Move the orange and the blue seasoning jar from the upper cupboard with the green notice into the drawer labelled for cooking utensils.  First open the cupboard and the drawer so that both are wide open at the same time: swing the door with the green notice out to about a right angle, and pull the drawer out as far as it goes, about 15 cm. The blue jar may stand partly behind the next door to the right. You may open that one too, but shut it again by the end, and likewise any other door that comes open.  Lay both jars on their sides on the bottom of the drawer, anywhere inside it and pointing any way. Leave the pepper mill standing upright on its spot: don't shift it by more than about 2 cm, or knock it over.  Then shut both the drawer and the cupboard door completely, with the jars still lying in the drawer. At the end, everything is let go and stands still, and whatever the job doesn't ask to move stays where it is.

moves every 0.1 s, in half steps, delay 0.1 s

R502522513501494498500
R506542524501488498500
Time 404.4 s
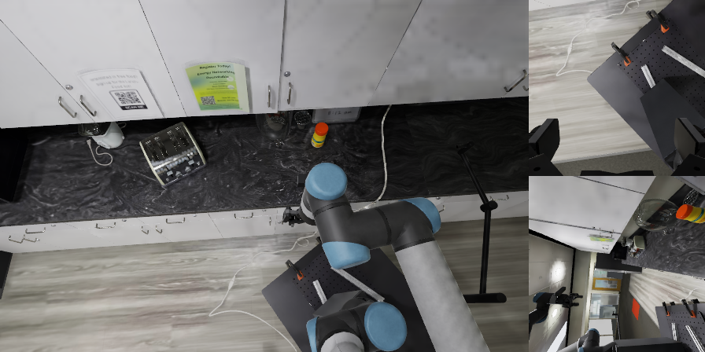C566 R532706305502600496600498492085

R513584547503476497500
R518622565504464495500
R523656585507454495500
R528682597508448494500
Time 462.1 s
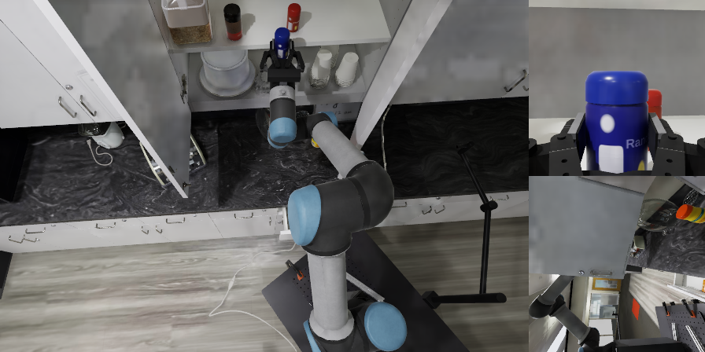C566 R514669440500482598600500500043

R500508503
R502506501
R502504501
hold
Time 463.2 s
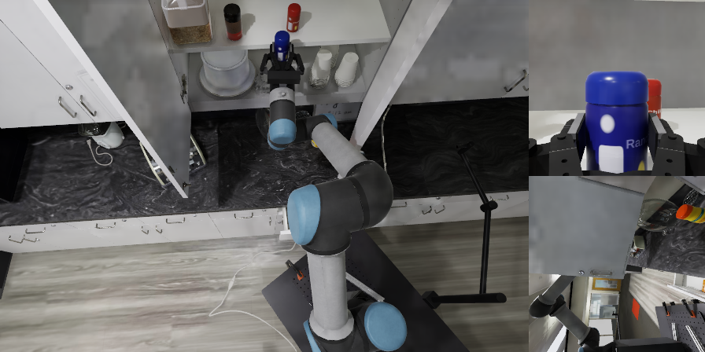C566 R514674439501485599600500499043

R483662386455512504490
R480686368449514504490
R481702361445514503490
R484710358445512503490
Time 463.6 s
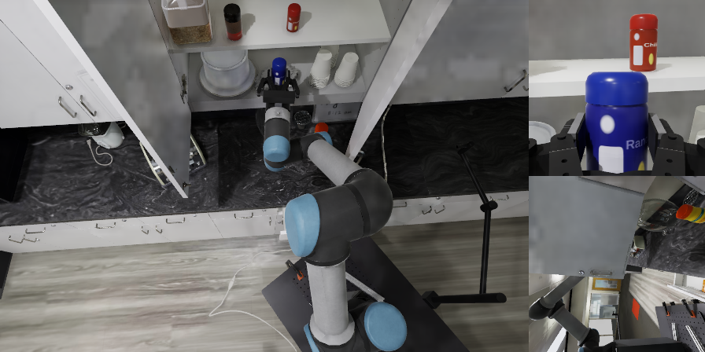C566 R513693428505503600600501495043

R490718363443510502490
R496724368443508502490
R503728379443504502490
R510734388443502502490
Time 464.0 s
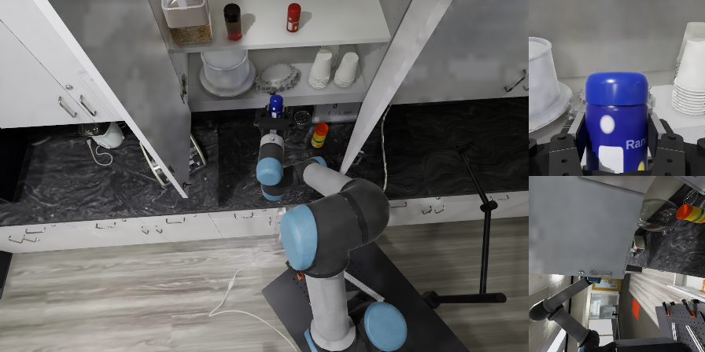C566 R511720412509527596600500490043

R519738401443496502490
R525746411443494502490
R531750419443490502490
R539754426445488503490
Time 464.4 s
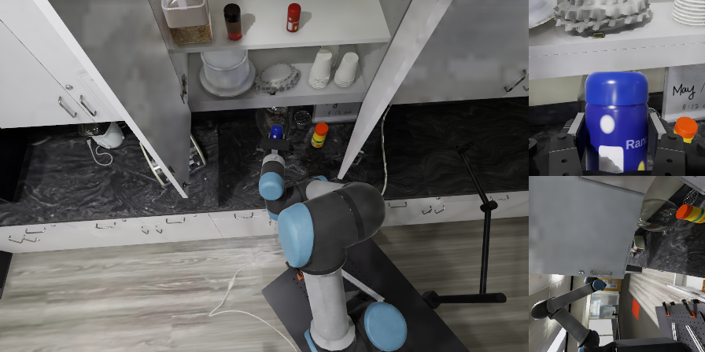C566 R513749400508548587600499491043

R544754430445488503490
R548754431445488503490
R557752430445488503490
R562750429446488502490
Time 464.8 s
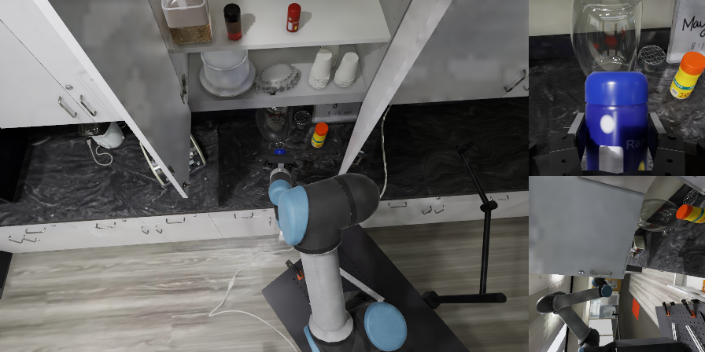C566 R518779392504567574600498496043

R571748429448490503490
R578744427449490501490
R586742426452492501490
R593738424452492501490
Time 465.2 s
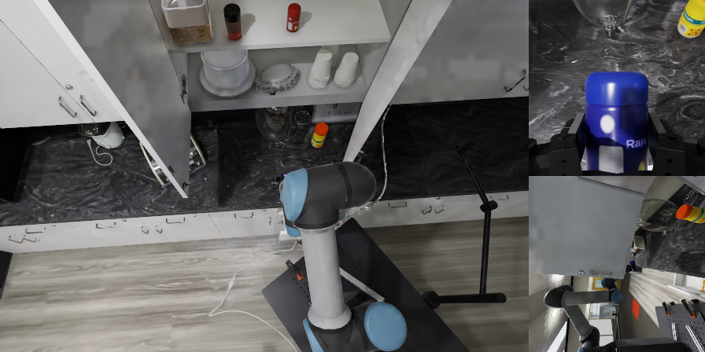C566 R526809383500582558600499501043

R600734425453492500490
R607732426456492499490
R606730430459494499490
R605728432462494499490
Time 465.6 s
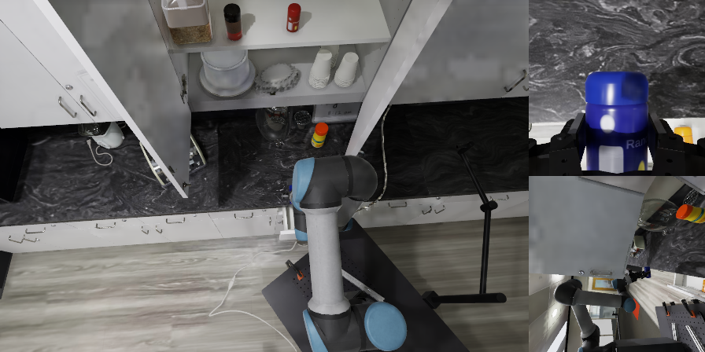C566 R538838375499591541600499504043

R587726443467496499490
R574726453472496500490
R551722467480496499490
R534718479487498500490
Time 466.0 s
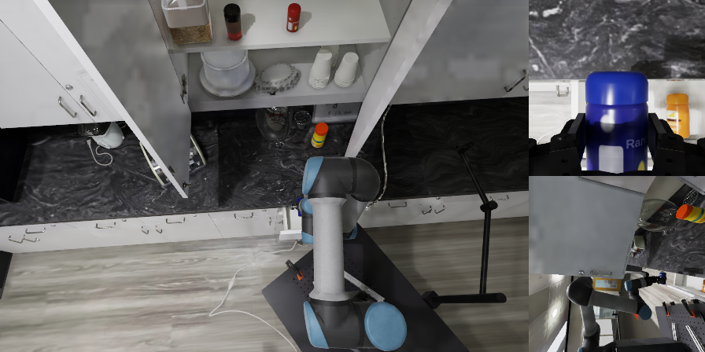C566 R549865367499596527600500506043

R519714487493498499490
R509710492
R504696495
R501682498
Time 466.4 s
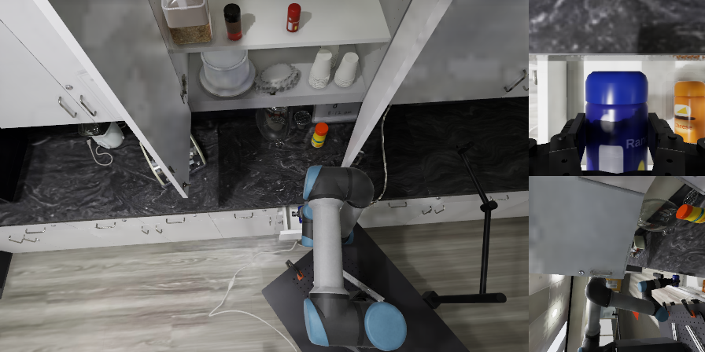C566 R552891366499597523600500507043

R500658500
R502636501
R500614503
R500598503
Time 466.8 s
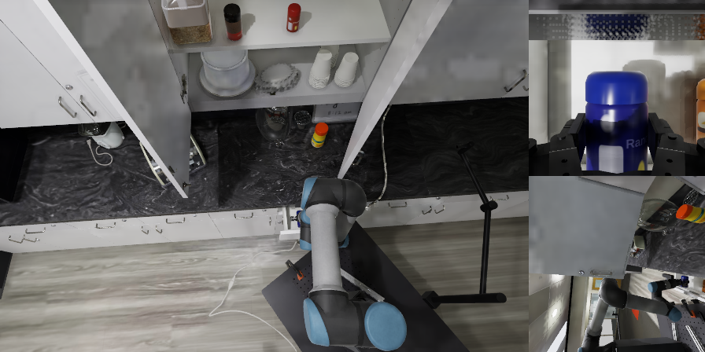C566 R552911366499597523600500507043

R500568503
R499544502
R500524500
R500512500
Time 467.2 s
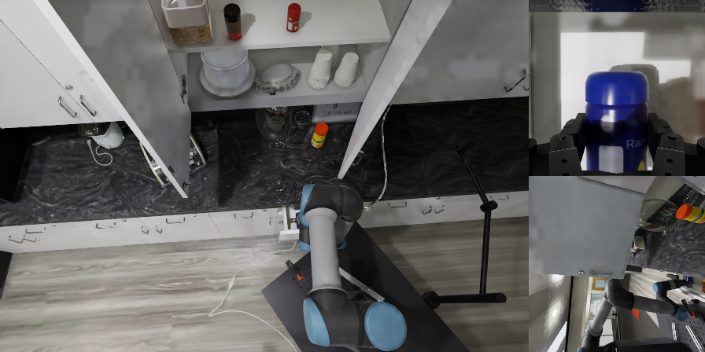C566 R553920366499597523600500507043

R500506500
hold
hold
hold
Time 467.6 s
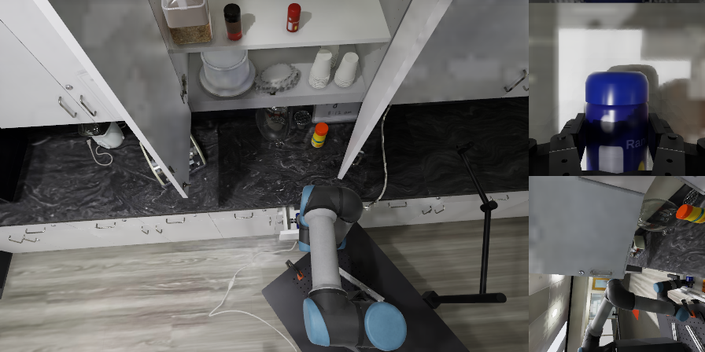C566 R553921366499597523600500507043

hold
R500498500500500500522
R500498500500500500522
R500496500500500500522
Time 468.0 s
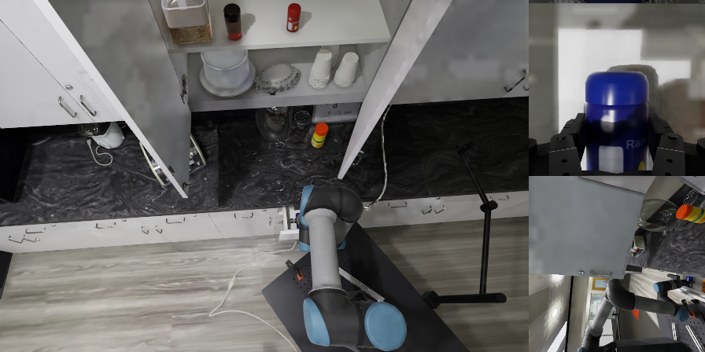C566 R553921366499597523600500507043

R499496502500500500522
R500472500500500500521
R500446500500500500506
R499410502
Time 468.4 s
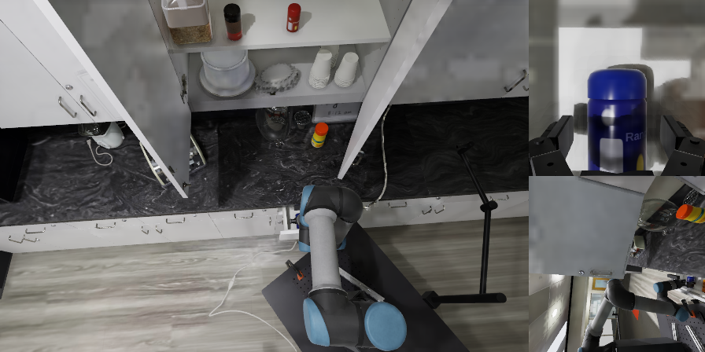C566 R553921365499598522600500507065

R499382502
R496358502
R494344500
R492350491
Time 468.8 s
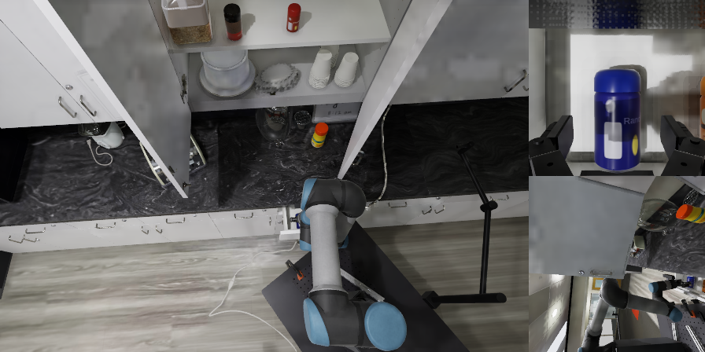C566 R552909364499598522600500507065

R491362479
R487396450502500501487
R484426423500500500487
R481456392500500500475
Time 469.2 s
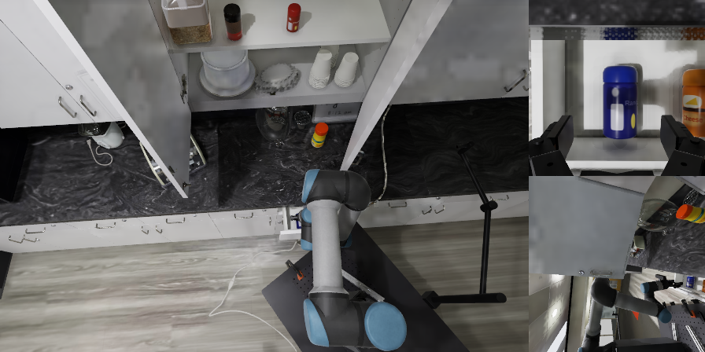C566 R551893361499598522600500507065

R478478371500500500475
R478496371500500500473
R478512374499500502480
R482540404499500502484
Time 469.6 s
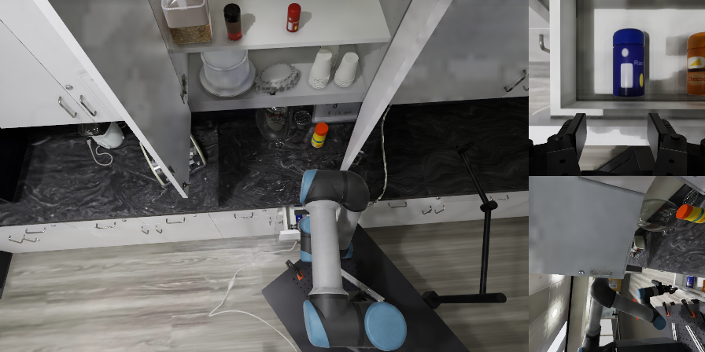C566 R549889347498598521600500507043

R487564432499500502490
R492576459500500500494
R496580481
R496562492
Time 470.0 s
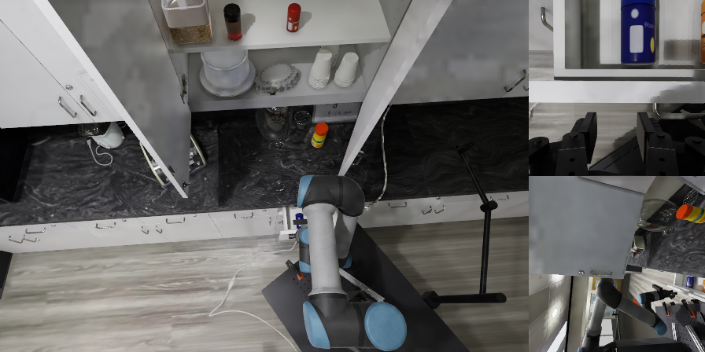C566 R547895338498598521600500507031

R497542497
R498526499
R498514499
R498508499
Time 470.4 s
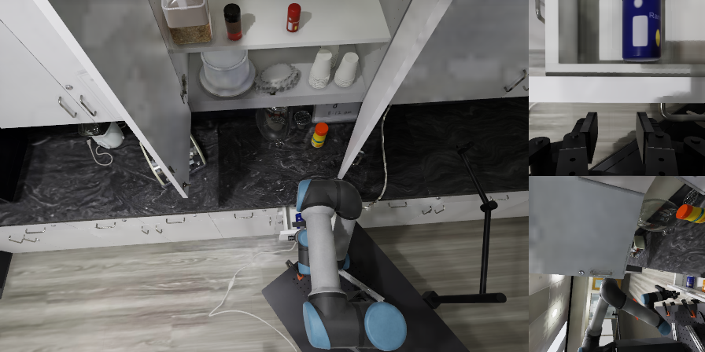C566 R547901337498598521600500507030

R498504499
hold
hold
hold
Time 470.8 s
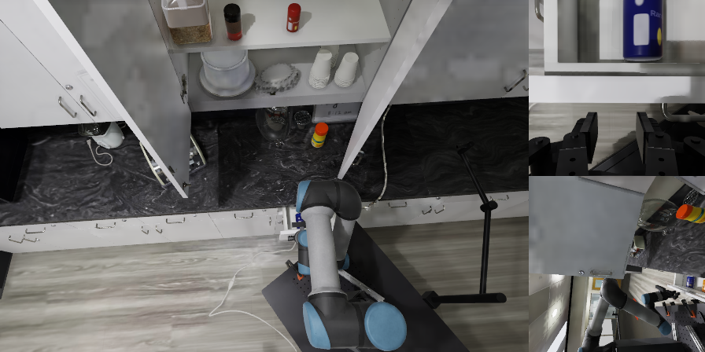C566 R547902337498598521600500507030

hold
R499498507
R500498516
R499498523503500500500
R500496531
R498496543507500501500
R497496550510500501500
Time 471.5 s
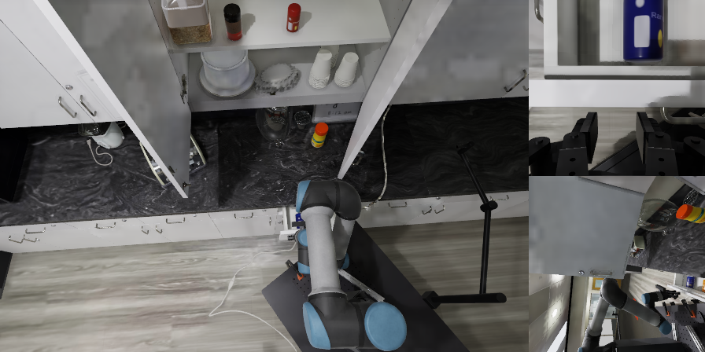C566 R547902338498598521600500507030

R494496569514500502500
R494496584517500501500
R493496604523500501500
R492496619527500502500
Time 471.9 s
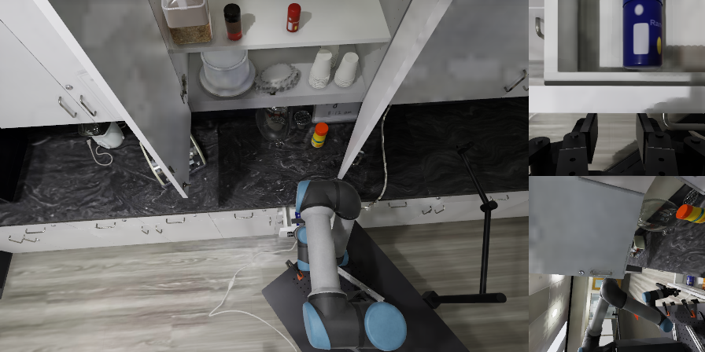C566 R547903345498597525600500507030

R491498628530500502500
R491498634531500503500
R491498628530500502500
R492498624529500503500
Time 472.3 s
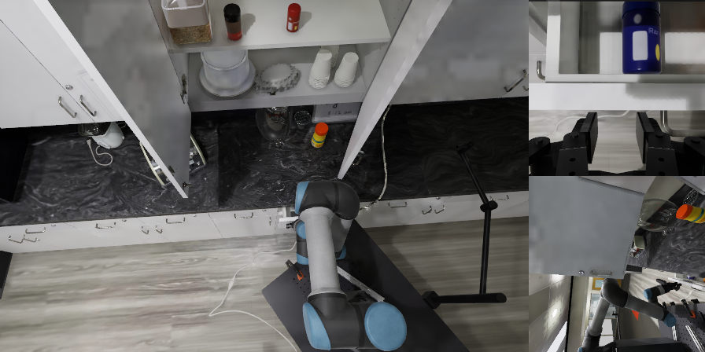C566 R546903359498593536600500507030

R492498606524500502500
R495498590520500501500
R496496570514500502500
R497496553510500501500
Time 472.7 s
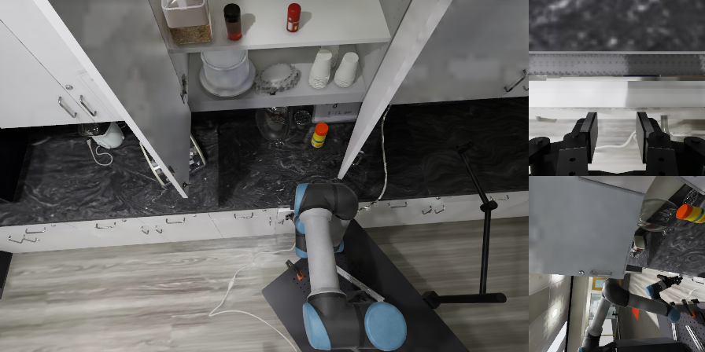C566 R545903371497589545600500507030

R497496537507500501500
R497498529
R499498520
R498498514
